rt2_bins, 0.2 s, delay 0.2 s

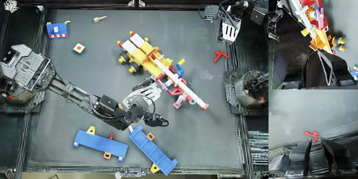R 195 -337 116, 2 16 -99, 96 -28 -2, 18. L -8 -51 166, 79 -40 -47, -11 66 -74, 20. Camera -362 5 993, 35 0 -93, 1 -100 0

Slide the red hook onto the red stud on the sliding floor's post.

0 125 117 124 126 127 114 173 128 128 128 128 128 128 172
